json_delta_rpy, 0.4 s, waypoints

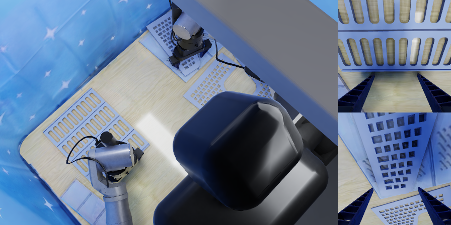R 406 -328 36, 0 1 -100, -29 -96 -1, 103. L 265 139 14, -1 0 -100, 3 -100 0, 102. Camera 89 97 1156, 19 -19 -96, -70 -71 0

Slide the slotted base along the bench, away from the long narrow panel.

{"right": {"position": {"x": 0.0, "y": -0.2, "z": 0.1}, "grip": 1.00}, "left": {"position": {"x": 28.0, "y": 3.3, "z": -0.1}, "rotation": {"roll": 0.3, "pitch": -0.6, "yaw": -1.2}, "grip": 1.00}}
